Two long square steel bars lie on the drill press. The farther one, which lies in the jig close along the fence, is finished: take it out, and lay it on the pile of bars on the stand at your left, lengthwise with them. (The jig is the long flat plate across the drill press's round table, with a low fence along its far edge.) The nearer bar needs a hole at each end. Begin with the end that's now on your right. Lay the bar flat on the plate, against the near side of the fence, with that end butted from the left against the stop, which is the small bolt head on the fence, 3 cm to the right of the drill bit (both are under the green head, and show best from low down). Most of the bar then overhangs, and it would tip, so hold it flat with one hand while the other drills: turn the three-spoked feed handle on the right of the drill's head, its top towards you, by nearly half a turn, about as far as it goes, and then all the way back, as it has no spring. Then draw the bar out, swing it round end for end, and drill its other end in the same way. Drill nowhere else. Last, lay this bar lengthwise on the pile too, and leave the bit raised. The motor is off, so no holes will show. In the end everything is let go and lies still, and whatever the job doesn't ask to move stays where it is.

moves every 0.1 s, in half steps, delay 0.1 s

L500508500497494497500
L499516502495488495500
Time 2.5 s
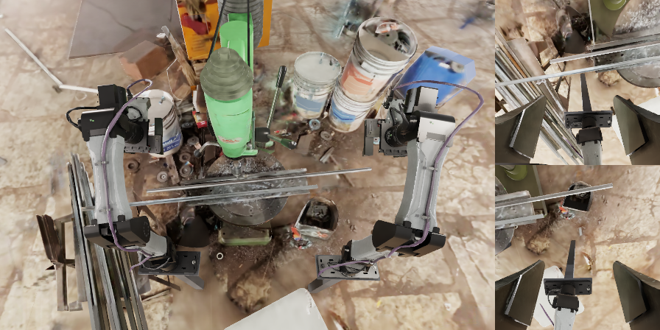C559 R593675360503586551600499495087 L417676365504588548600499494087

L499530502491478489500
L497538503488468484500
L496544507487458480490
L493550509486450477490
L493560510484444477487
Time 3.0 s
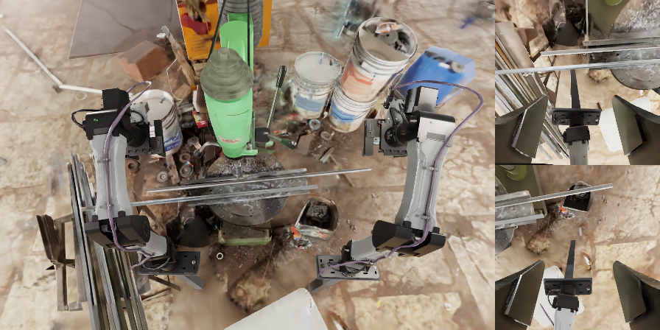C559 R593675360503586551600499495087 L417683364504591542599491509081

L493566510482438474493
L494570513480432474490
L494572513480428474494
L494576513479424473490
L495580511478420475493
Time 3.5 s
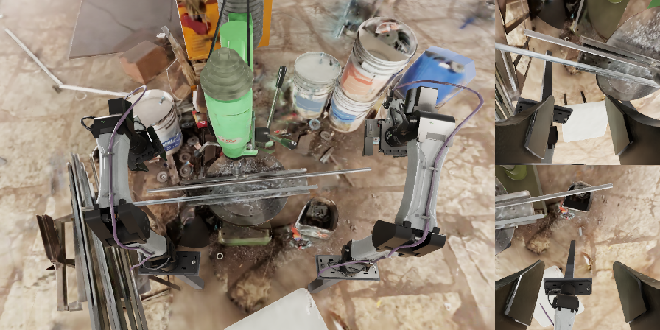C559 R593675360503586551600499495087 L417697364505595530586481547065

L495580511477418477489
L495582509479418478493
L495582509479420479489
L495582509478420481492
L497582510480424484487
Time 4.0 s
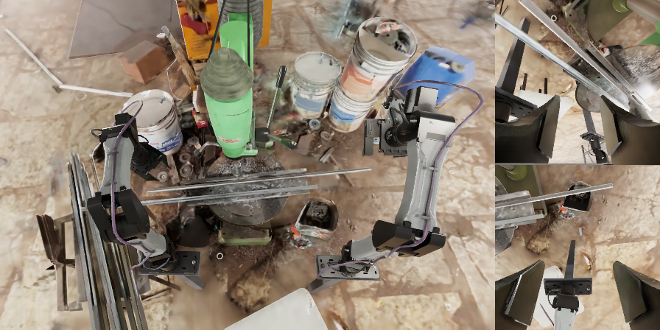C559 R593675360503586551600499495087 L417714364507598517552482583049

L498580506479426486491
L497578503481430486489
L497574503480434488493
L499570502482442491494
L499568502482448491500
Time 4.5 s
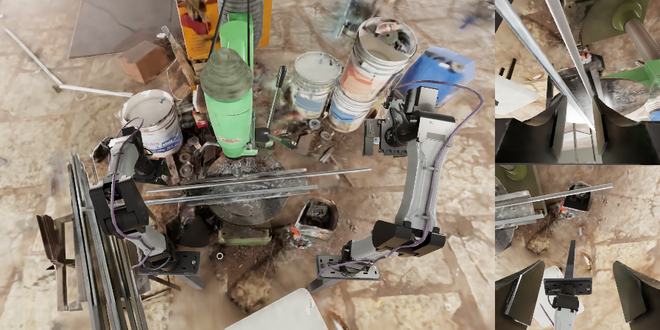C559 R593675360503586551600499495087 L417731365509599507510493599032

L502562501483458493500
L504558501485466494500
L502538499489478495500
L503520497493486496500
L502508494495492496500
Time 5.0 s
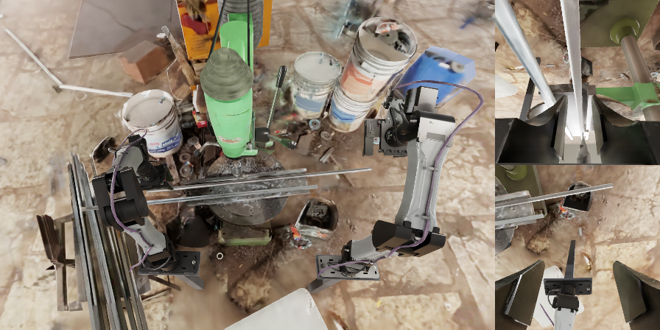C559 R593675360503586551600499495087 L418741366510599502492498600031

L503506490495494496500
L504506487493496496500
L504504485493496496500
L504502487493498496500
L504502487493498496500
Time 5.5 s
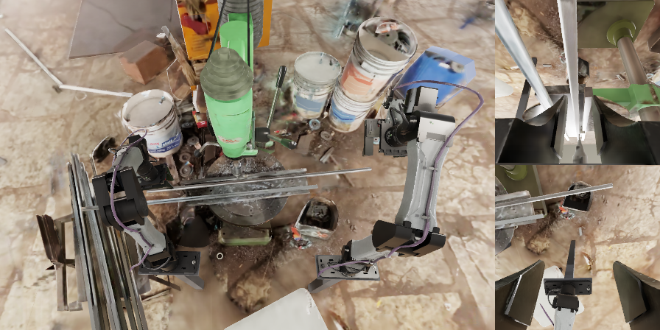C559 R593675360503586551600499495087 L417741366510599503490498599031

L504502487493500496500
L505500489495500496500
L505500489
L504498493
L504498495
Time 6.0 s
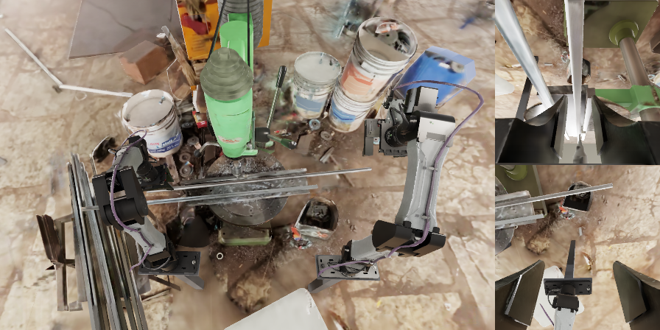C559 R593675360503586551600499495087 L418742365511599501489500599031

L503498497
hold
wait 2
L500508500
L501518498
L500528500
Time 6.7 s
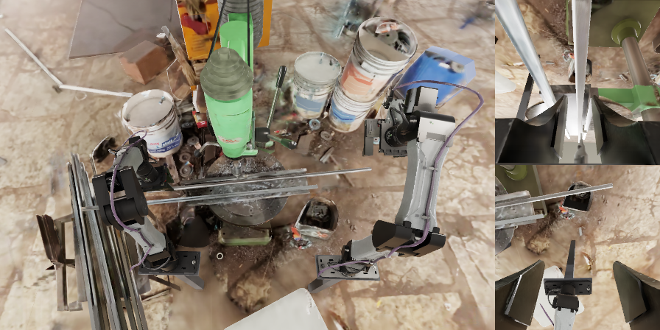C559 R593675360504586551600499495087 L418742364512599499489502599031

L497534510
L495534519508500502500
L493532523507500504500
L492532521507500504500
L491532518507500506500
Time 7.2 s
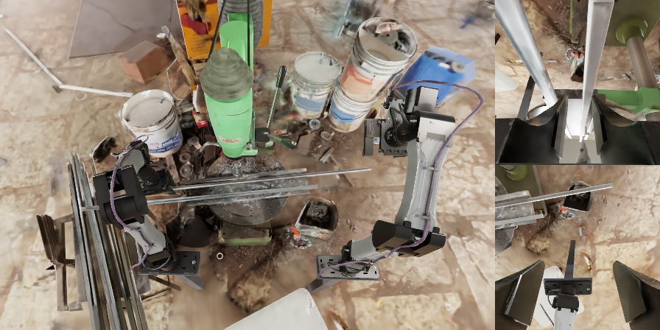C559 R593675360504586551600499495087 L419745362515599498489504599031

L489532516505500505470
L490532514504502507470
L491530504500502508486
L492530492493502509500
L492530492493502509500
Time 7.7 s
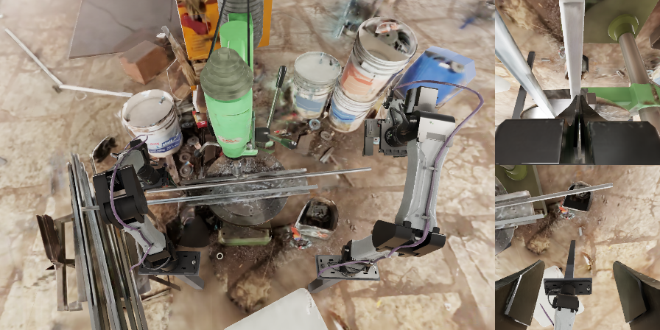C559 R593675360504586551600499495087 L419745366516599504488498599000

L492532492493502509500
L486530490493506509500
L480530488493508509500
L465530484495510509500
L449530481495512509500
L425530479494512513500
L409528476494512515500
L391528475493512519500
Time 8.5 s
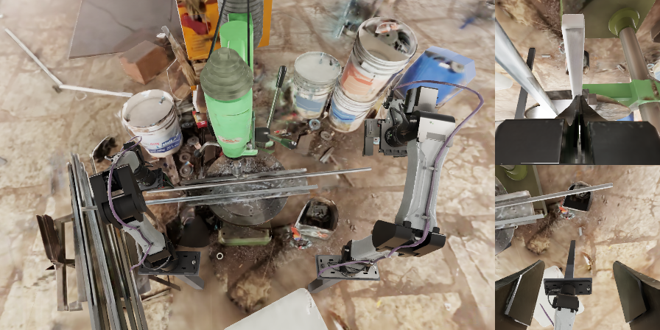C559 R593675360504586551600499495087 L416745365521598505489497599000

L379528474492512523500
L370528474491510524500
L368528473490510526500
L366528474490510526500
L366526474489512526500
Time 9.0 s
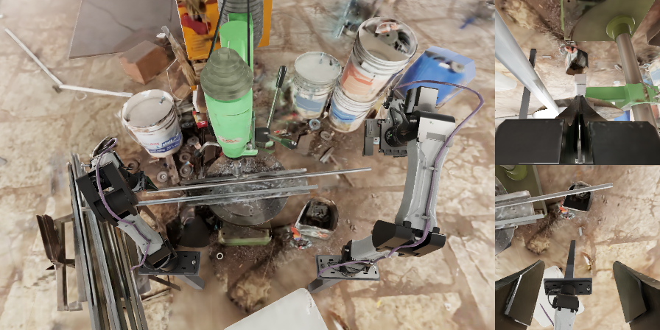C559 R593675360504586551600499495087 L400745362524597506488497599000

L363526476489512526500
L363526476490510526500
L369522479492510523500
L380506489497510518500
L388498493498510514500
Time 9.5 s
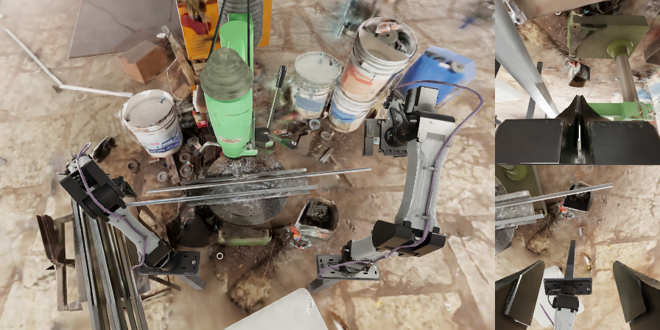C559 R593675360504586551600499495087 L377749358517599502488500599000

L398498488495510509500
L409500485495508505500
L415500484495508505500
L430500484495506503500
L440498485495506503500
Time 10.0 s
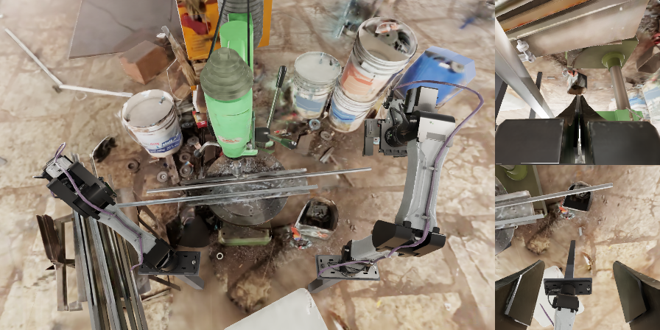C559 R593675360504586551600499495087 L358749358514599504488498599000

L456498487493504502500
L467498491493504502500
L479500492493504502500
L485500494495504505500
L488502492495504505500
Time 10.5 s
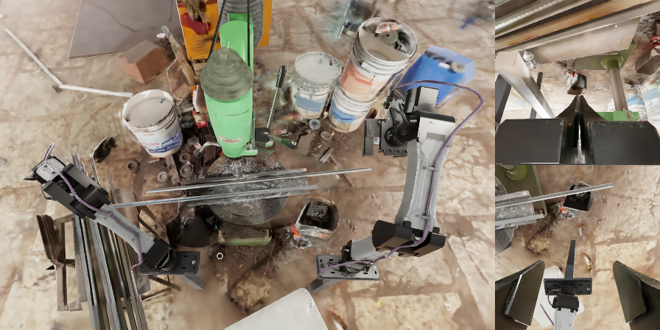C559 R593675360504586551600499495087 L352748357515599503487499599000

L485502494495504505500
L485502494496504505500
L485502494496504505500
L487502496496504505500
L488502497
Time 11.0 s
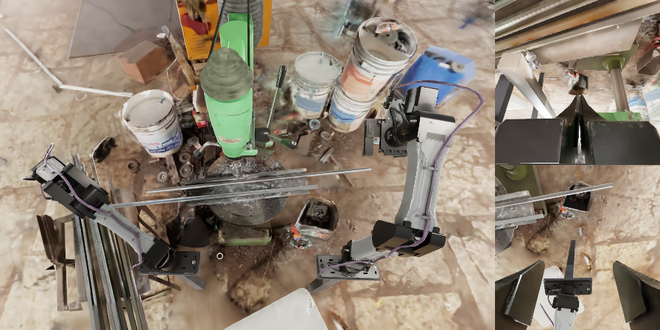C559 R593675360504586551600499495087 L351748356514599502488500599000

L494502498
hold
hold
hold
hold
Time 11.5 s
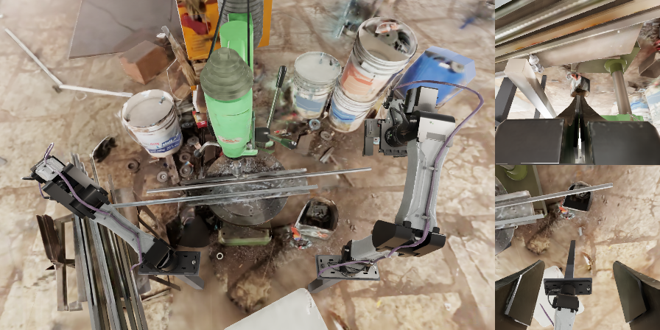C559 R593675360504586551600499495087 L350749356513599501489501599000

L504498501500500500514
L508496502500500500506
L532484505500500500509
L554472507
L595456510500498500518
L618434523505498505514
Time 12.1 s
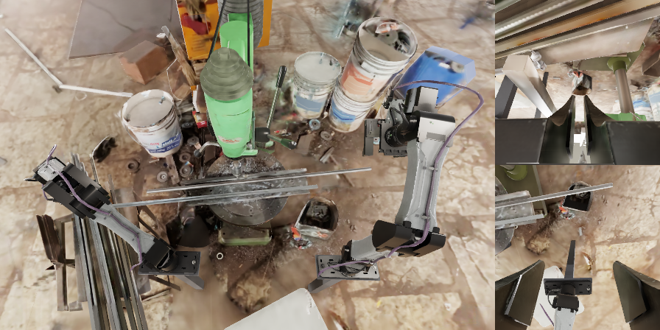C559 R593675360504586551600499495087 L355750354516599498489504599013

L640428535508498508514
L647438540509496511506
L651462539510492509500
L653478539510490507500
L654486542510488507500
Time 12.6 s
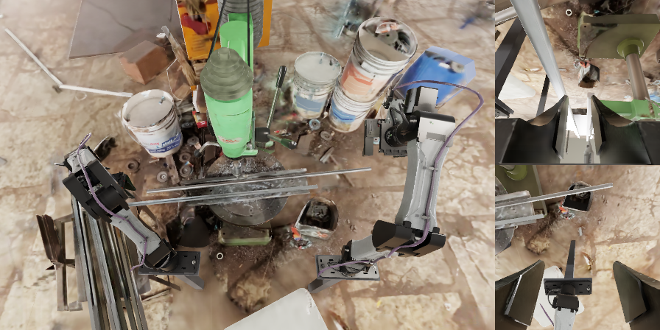C559 R593675360504586551600499495087 L385740357515599494494507600029

L653486546513486506500
L657486547515484504500
L660488545516484502500
L656492542516482501500
L653498541515482498500
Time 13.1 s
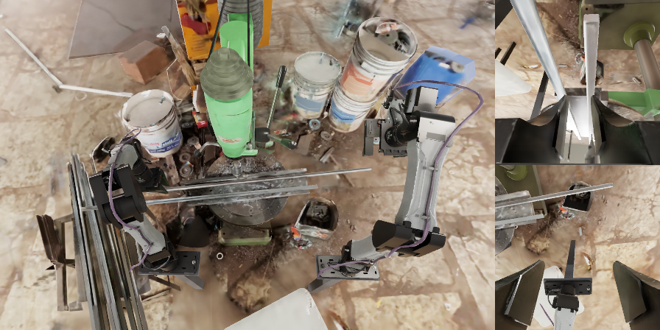C559 R593675360504586551600499495087 L417740361511599493497508600029

L625502535513480497500
L603502533514480496500
L567498527514482496500
L544498521512484493500
L527496516510488493500
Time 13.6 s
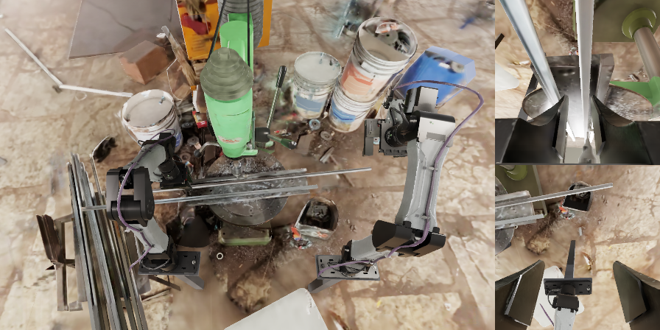C559 R593675360504586551600499495087 L437742365508600495493505600029

L522496510510492494500
L521494508510496494500
L521494508510496494500
L519494507510498494500
L517494507510498494500
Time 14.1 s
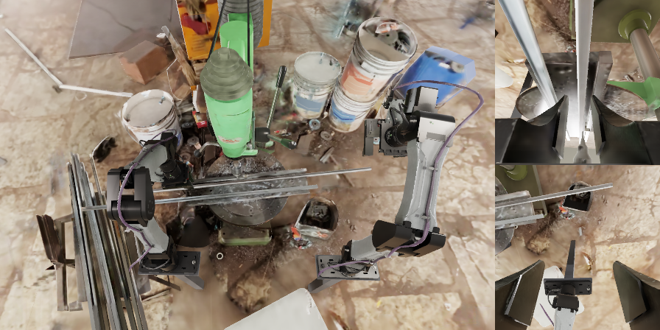C559 R593675360504586551600499495087 L438742366508600496489505599029

L515492506508498494500
L510488507508498494500
L507490506505500495500
L503496503
hold
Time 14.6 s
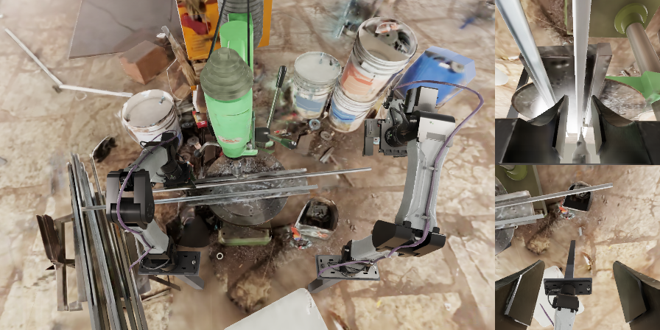C559 R593675360504586551600499495087 L440741367511599500488501599029

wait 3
L499510496
L500518494
L499524496
L500524500
L499524504
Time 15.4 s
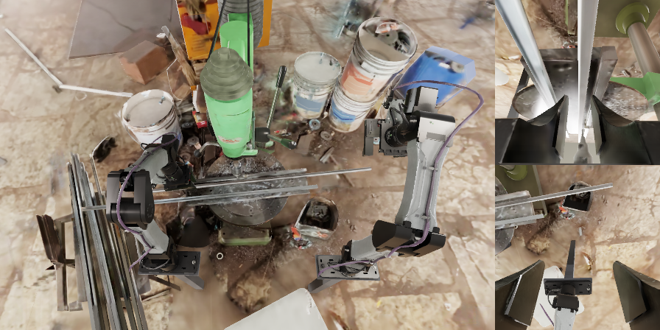C559 R593675360504586551600499495087 L440743366512599500488501599029

L499526502
L500530500
L500532500
L500534500
L500536500
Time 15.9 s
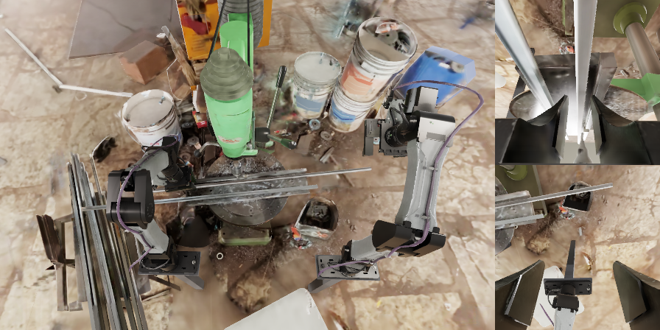C559 R593675360504586551600499495087 L440746366512599502488499599029

L500528500
L500522500
L500516500
L500516500
L500516500
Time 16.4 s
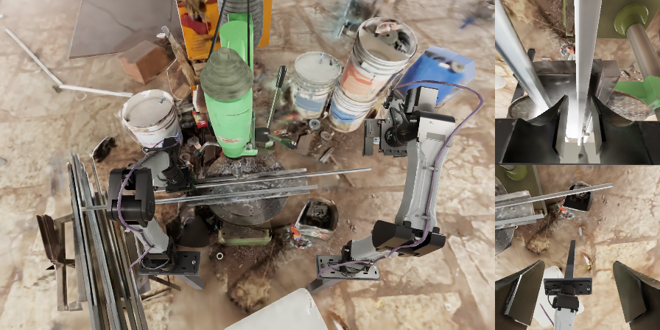C559 R593675360504586551600499495087 L440748366512599501488500599029

L499514502
L499508502
L499508502
L498508501
L498508499
L498508499
L498506499
L498506499
L498506499
L498508499
L498508499
L498502499
L498496499
L498498499
L498500501
L498502501499500502471
L498500501499500502471
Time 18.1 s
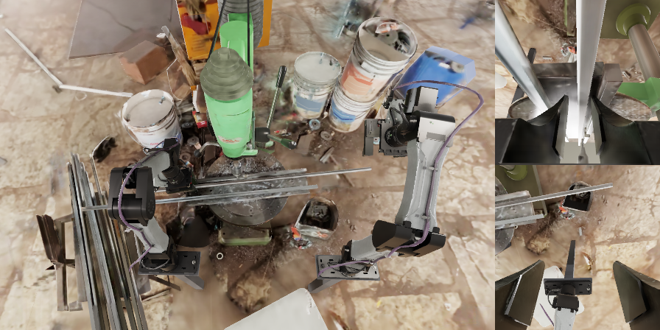C559 R593675360504586551600499495087 L440749366512599501488501599022

L497500497497500503486
L497500495497500503489
L497500495497500503489
L497500495497500503489
L498498493
L498496493
L496496493
L496494491
L496494491
L496494491
L496496491
L496494491
L496494491
L496496491
L496494491
L496494491
L496494491
L496494491
L496496491
L496496491
L496494491
L493494490
L489494488497502503490
L479494488
L467494484497504503490
L454494481497508503490
L440494479497508503490
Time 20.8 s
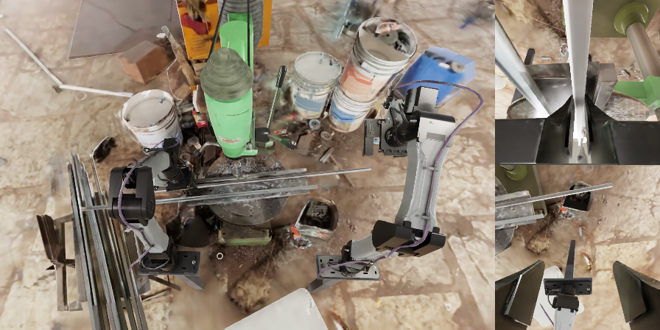C559 R593675360504586551600499495087 L439749367513599502489499599012

L426494475497508503490
L420494473497508503490
L411494469496508505490
L405494467494508507490
L404494466494506507490
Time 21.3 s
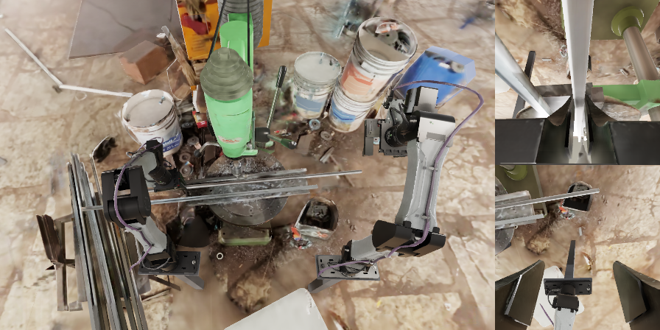C559 R593675360504586551600499495087 L428748366515599504491497600012

L400494465492506508490
L398494465492506508490
L395494468491508510490
L392494469490508512490
L390494471492508512490
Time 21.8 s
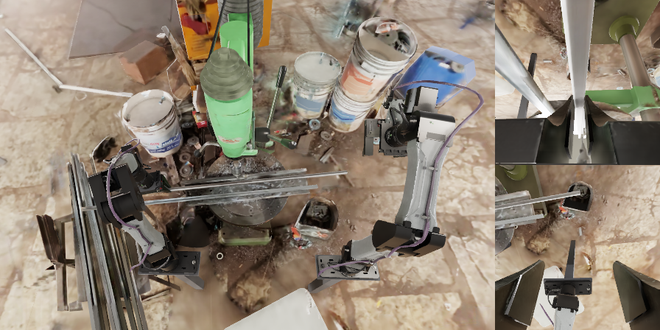C559 R593675360504586551600499495087 L412748363518598504490497599012

L388494470492506512490
L386494470492506514490
L500500500500500500490
L500500500
L511498497
